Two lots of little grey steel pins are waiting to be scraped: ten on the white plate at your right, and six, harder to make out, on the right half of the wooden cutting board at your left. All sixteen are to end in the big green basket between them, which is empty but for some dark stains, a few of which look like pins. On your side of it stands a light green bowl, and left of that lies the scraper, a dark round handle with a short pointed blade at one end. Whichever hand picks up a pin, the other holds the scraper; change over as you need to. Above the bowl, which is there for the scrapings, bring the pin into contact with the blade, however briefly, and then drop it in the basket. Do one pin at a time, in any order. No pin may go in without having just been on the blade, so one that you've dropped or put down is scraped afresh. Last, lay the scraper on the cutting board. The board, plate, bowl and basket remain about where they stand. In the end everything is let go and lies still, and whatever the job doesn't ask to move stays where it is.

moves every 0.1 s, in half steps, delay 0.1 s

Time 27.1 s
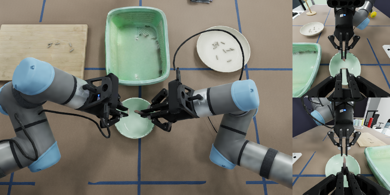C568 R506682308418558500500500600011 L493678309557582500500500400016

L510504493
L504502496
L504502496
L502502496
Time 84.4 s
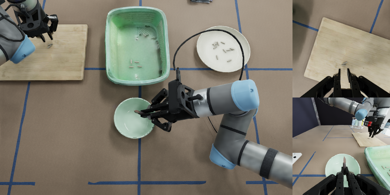C568 R506682308418558500500500600011 L416691384500600500406500466025

L503512488
L501510490
L502510492
L500508494
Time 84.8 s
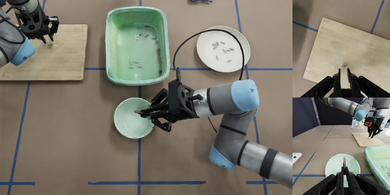C568 R506682308418558500500500600011 L417692383500600500406500466025

L500508496
L500510496
L500510496
L498512496
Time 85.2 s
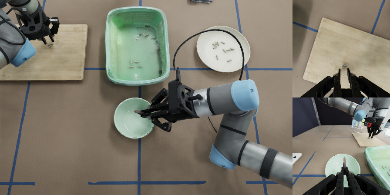C568 R506682308418558500500500600011 L417693383500600500406500466025

L498512496
L498510498
L500510498
L500510498
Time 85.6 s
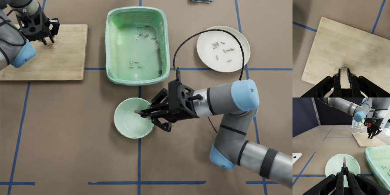C568 R506682308418558500500500600011 L417694382500600500406500466025

L502510498
L502508500
L502506500
L504506500
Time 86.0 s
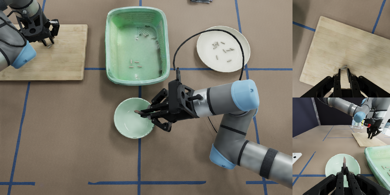C568 R506682308418558500500500600011 L416695382500600500406500466025

L504508500
L500500500
hold
L498498498
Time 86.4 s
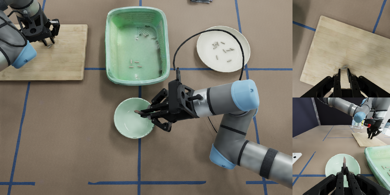C568 R506682308418558500500500600011 L417695382500600500406500466025

hold
hold
hold
L498500500
L500502500
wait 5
L500498500
L500496500
L500496500500500500474
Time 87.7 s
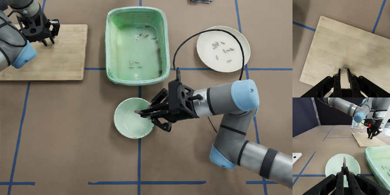C568 R506682307418558500500500600011 L416695382500600500406500466025

L500496498500500500474
L500496500500500498474
hold
L498498500500500500484
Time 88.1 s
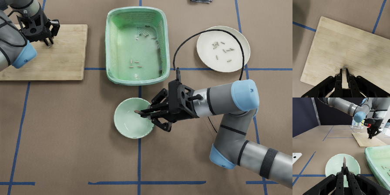C568 R506682307418558500500500600011 L417695382500600500406500466016

L498498500500500500484
L496498500500500500484
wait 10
L502492500
L502482498500498500490
L513460483500484500490
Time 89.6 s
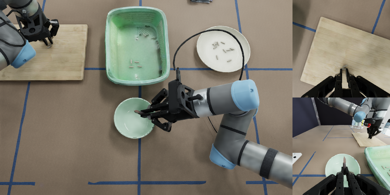C568 R506682307418558500500500600011 L417694382500600500406500466016

L524442467500470500490
L546424435500442498490
L565412406500418498490
L587410375498392498490
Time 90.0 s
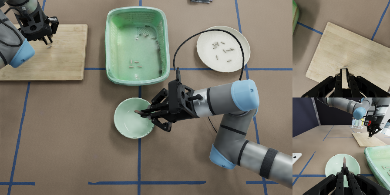C568 R506682307418558500500500600011 L419688379500600500411500455016

L604412350498376496490
L619422339495376490490
L631432333495382484490
L645452334492402472490
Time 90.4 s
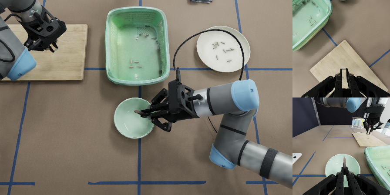C568 R506682307418558500500500600011 L432676361503600500446502416016

L657466337490420463490
L667482340489438453490
L676490342489452447490
L680496342489460443490
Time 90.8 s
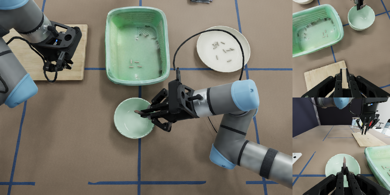C568 R506682307418558500500500600011 L451673342519598501477505403016

L680500342487466441490
L680502348487470441490
L676504352487474443490
L665506371487478453490
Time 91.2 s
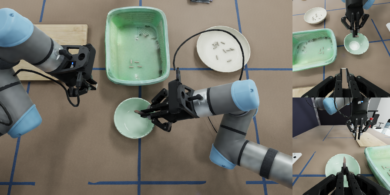C568 R506682307418558500500500600011 L473672324542591501492504400016

L654510387488482461490
L631512415490488472490
L615512438493494482490
L586510461497496490490
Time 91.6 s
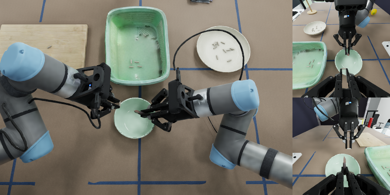C568 R506682307418558500500500600011 L490674312555583500499501400016

L565508476498498494490
L545504485
L532502490
L520502493
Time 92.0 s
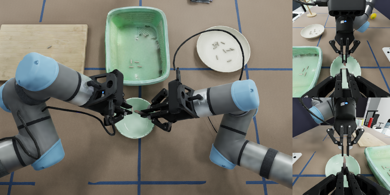C568 R506682307418558500500500600011 L496675309557582500500500400016

L514502495
L510500495
L510500495
L508500496
L508500496
L508500496
L508500496
L504498498
L498496502
L491490523500502502490
L484482543500502504490
